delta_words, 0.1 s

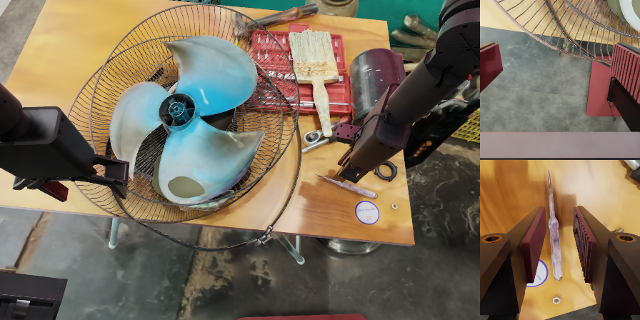R 217 586 243, -2 100 5, 42 -4 90, 24. L -219 512 165, 2 100 0, 100 -2 5, 86. Camera 643, 3 91 41, 100 -3 0

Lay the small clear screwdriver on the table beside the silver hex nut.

R right 9 down 3 near 14 tipnear 2 ccw 4 tipright 1 open 1 L right 2 down 1
